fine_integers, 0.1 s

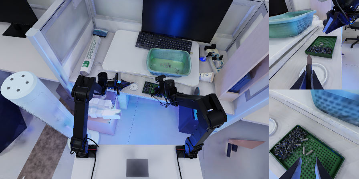R 402 -141 1, 70 31 -64, 39 -92 -2, 24. L 435 56 -8, 14 -98 -10, -99 -14 -7, 11. Camera -134 29 873, 51 -2 -86, 0 -100 2
40185,-14148,146,-26377,-5259,-12332,2354,43489,5629,-783,13600,-12632,13110,1063

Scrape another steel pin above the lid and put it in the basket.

39834,-13611,-946,-26326,-5627,-12128,2226,43472,5629,-786,13606,-12623,13100,0
